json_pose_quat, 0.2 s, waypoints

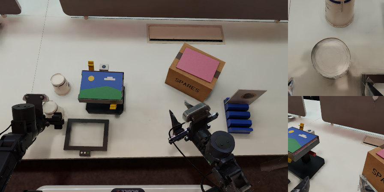R 275 -168 260, 86 46 -21, 47 -88 0, 57. L 321 300 93, 63 0 -78, -1 -100 -1, 81. Camera 8 -11 957, 41 -6 -91, -2 -100 6
{"right": {"position": [0.275, -0.168, 0.260], "rotation": [0.153, -0.756, -0.190, -0.608], "gripper": 0.057}, "left": {"position": [0.321, 0.300, 0.093], "rotation": [0.003, -0.943, 0.008, -0.332], "gripper": 0.081}}

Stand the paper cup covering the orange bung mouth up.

{"right": {"rotation": [0.153, -0.756, -0.189, -0.608], "gripper": 0.058}, "left": {"position": [0.325, 0.298, 0.098], "rotation": [-0.006, -0.940, 0.008, -0.342], "gripper": 0.082}}
